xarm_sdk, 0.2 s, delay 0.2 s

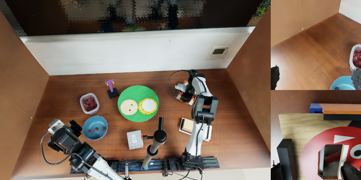R 433 -335 78, 4 -2 -100, 84 -54 4, 61. L 128 397 340, 57 69 -45, 77 -64 1, 90. Camera -106 41 1012, 55 0 -83, -3 -100 -2
right.set_servo_cartesian([432.8, -334.5, 77.6, 177.6, 0.0, 57.0])
right.set_gripper_position(552)
left.set_servo_cartesian([128.0, 397.0, 339.8, 179.2, -63.5, 50.9])
left.set_gripper_position(811)

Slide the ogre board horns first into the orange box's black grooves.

right.set_servo_cartesian([458.3, -348.4, 74.9, 177.3, -0.2, 56.1])
right.set_gripper_position(560)
left.set_servo_cartesian([128.0, 396.9, 339.6, 179.3, -63.4, 50.9])
